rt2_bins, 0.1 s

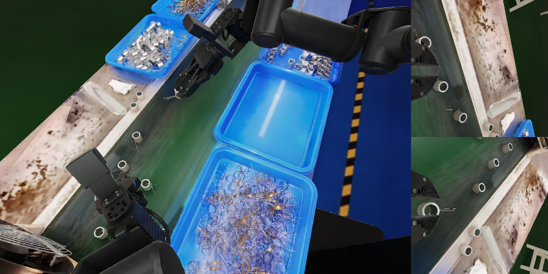R 522 -278 94, 53 48 -70, 66 -75 -1, 25. L 555 46 98, 67 -36 -64, -47 -88 1, 15. Camera 282 142 596, 18 -49 -85, -94 -34 0

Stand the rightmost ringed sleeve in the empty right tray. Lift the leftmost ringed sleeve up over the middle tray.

0 124 125 128 128 128 128 221 128 130 127 128 128 131 160
